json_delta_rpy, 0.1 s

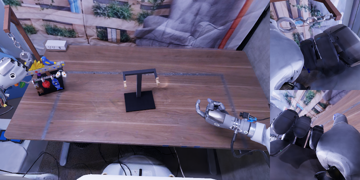R 483 -290 184, 98 21 -2, 21 -98 -5, 39, tips -52 -140 241, -48 -186 240, -19 -135 143, 4 -133 146, 21 -137 140. L 555 543 333, 90 44 -1, 36 -73 58, 60, tips -88 131 218, -88 203 218, -35 141 113, -14 141 110, 7 145 107. Camera 30 10 881, 58 4 -81, 6 -100 0

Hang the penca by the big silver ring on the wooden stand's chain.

{"right": {"grip": 0.43}, "left": {"position": {"x": 0.4, "y": 6.3, "z": 8.9}, "rotation": {"roll": -3.3, "pitch": 2.2, "yaw": 1.5}, "grip": 0.66}}
